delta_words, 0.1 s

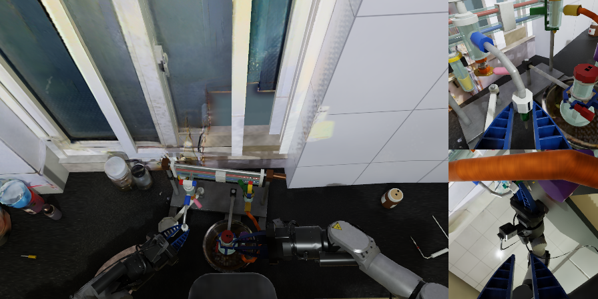R 22 1051 225, -98 20 2, 13 72 -68, 18. L -148 1139 294, 68 24 69, 70 7 -71, 21. Camera 1316, -1 89 45, 100 2 0

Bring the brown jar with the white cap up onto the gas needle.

R right 0 open 1 L left 18 up 6 near 22 tipaway 0 open 1
